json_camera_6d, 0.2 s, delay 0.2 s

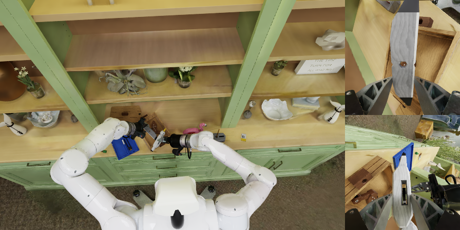R -68 145 1225, -82 5 57, -57 -20 -80, 30. L -165 86 1290, 46 7 89, -51 84 20, 33. Camera 1265, -2 -54 -84
{"right": {"position": [-0.068, 0.145, 1.225], "rotation": [-0.076, 0.978, -0.195, -0.569, -0.203, -0.797], "gripper": 0.030}, "left": {"position": [-0.165, 0.086, 1.290], "rotation": [0.728, 0.543, -0.418, -0.509, 0.837, 0.201], "gripper": 0.033}}

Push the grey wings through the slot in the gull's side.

{"right": {"position": [-0.068, 0.145, 1.225], "rotation": [-0.077, 0.978, -0.195, -0.568, -0.204, -0.798], "gripper": 0.000}, "left": {"position": [-0.160, 0.093, 1.285], "rotation": [0.731, 0.540, -0.417, -0.507, 0.839, 0.197], "gripper": 0.000}}
